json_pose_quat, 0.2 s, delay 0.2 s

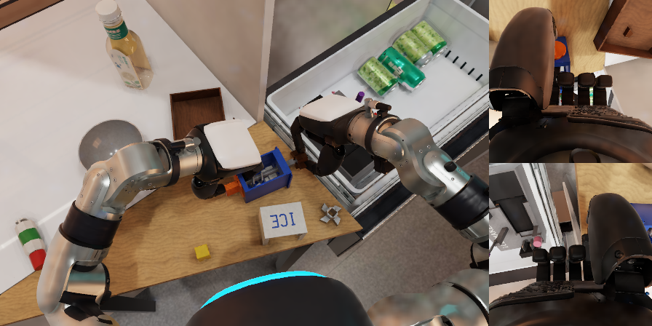R 312 -162 41, -12 59 -80, 98 20 0, 19, tips -63 83 183, -68 120 188, -56 85 122, -74 95 117, -93 101 109. L 288 -17 61, -11 -16 -98, -19 97 -13, 37, tips -25 -68 197, -26 -125 203, -29 -83 134, -49 -88 131, -70 -93 128. Camera 72 19 630, 40 -10 -91, -25 -97 0
{"right": {"position": [0.312, -0.162, 0.041], "rotation": [0.246, -0.598, -0.735, -0.203], "gripper": 0.019, "thumb": [-0.063, 0.083, 0.183], "index": [-0.068, 0.120, 0.188], "middle": [-0.056, 0.085, 0.122], "ring": [-0.074, 0.095, 0.117], "little": [-0.093, 0.101, 0.109]}, "left": {"position": [0.288, -0.017, 0.061], "rotation": [0.064, 0.091, -0.991, 0.073], "gripper": 0.037, "thumb": [-0.025, -0.068, 0.197], "index": [-0.026, -0.125, 0.203], "middle": [-0.029, -0.083, 0.134], "ring": [-0.049, -0.088, 0.131], "little": [-0.070, -0.093, 0.128]}}

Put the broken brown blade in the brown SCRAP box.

{"right": {"position": [0.317, -0.188, 0.040], "rotation": [0.245, -0.611, -0.725, -0.202], "gripper": 0.000}, "left": {"gripper": 0.021, "thumb": [-0.025, -0.067, 0.197]}}
